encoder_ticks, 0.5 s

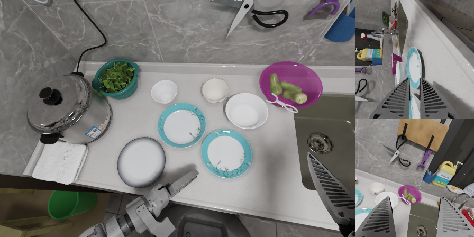R joints -70 13 -26 -168 -103 -61 69, 455 -242 369, 92 -8 -37, 6 -93 35, 118. L joints 79 45 16 -115 64 -14 -3, 420 49 64, 67 -65 -37, -29 24 -93, 24. Camera 357 1 694, 39 20 -90, 16 -98 -15
1253,2191,1756,142,878,1349,2838,118,2945,2559,2228,745,2776,1891,2013,24

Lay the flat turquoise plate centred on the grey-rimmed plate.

1253,2191,1756,142,878,1349,2838,118,2902,2538,2262,780,2803,1884,2016,26
